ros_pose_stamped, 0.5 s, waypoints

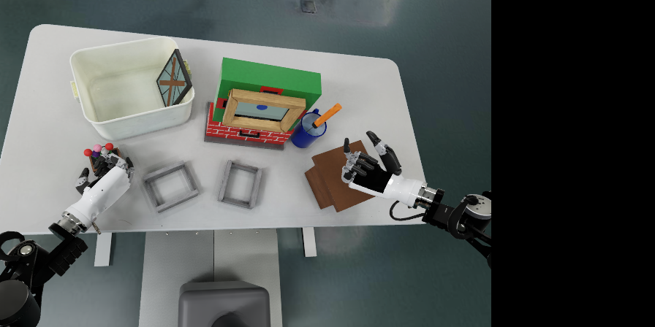R 448 -184 224, 95 26 19, 9 35 -93, 49, tips -67 114 177, -73 181 191, -67 123 143, -86 121 132, -107 126 124. L 409 361 31, 71 30 -64, 38 -92 0, 84, tips 29 91 189, 28 205 194, 40 128 150, 61 130 141, 82 136 135. Camera 195 170 748, 31 -19 -93, 0 -98 20
right_pose: {position: {x: 0.4482, y: -0.1837, z: 0.2240}, orientation: {x: -0.437, y: 0.461, z: -0.366, w: 0.680}}
right_gripper: {position: 0.0490}
right_thumb: {thumb_x: -0.0666, thumb_y: 0.1140, thumb_z: 0.1770}
right_index: {index_x: -0.0733, index_y: 0.1811, index_z: 0.1915}
right_middle: {middle_x: -0.0665, middle_y: 0.1229, middle_z: 0.1431}
right_ring: {ring_x: -0.0864, ring_y: 0.1212, ring_z: 0.1324}
right_little: {little_x: -0.1072, little_y: 0.1258, little_z: 0.1239}
left_pose: {position: {x: 0.4089, y: 0.3609, z: 0.0313}, orientation: {x: -0.888, y: -0.176, z: -0.416, w: 0.084}}
left_gripper: {position: 0.0843}
left_thumb: {thumb_x: 0.0291, thumb_y: 0.0914, thumb_z: 0.1889}
left_index: {index_x: 0.0282, index_y: 0.2048, index_z: 0.1940}
left_middle: {middle_x: 0.0398, middle_y: 0.1284, middle_z: 0.1498}
left_ring: {ring_x: 0.0605, ring_y: 0.1302, ring_z: 0.1408}
left_little: {little_x: 0.0815, little_y: 0.1356, little_z: 0.1346}

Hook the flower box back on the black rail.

right_gripper: {position: 0.0512}
right_thumb: {thumb_x: -0.0664, thumb_y: 0.1148, thumb_z: 0.1769}
left_pose: {position: {x: 0.4089, y: 0.3586, z: 0.0307}, orientation: {x: -0.888, y: -0.175, z: -0.416, w: 0.083}}
left_gripper: {position: 0.0445}
left_thumb: {thumb_x: 0.0297, thumb_y: 0.0975, thumb_z: 0.1900}
left_index: {index_x: 0.0307, index_y: 0.1954, index_z: 0.1978}
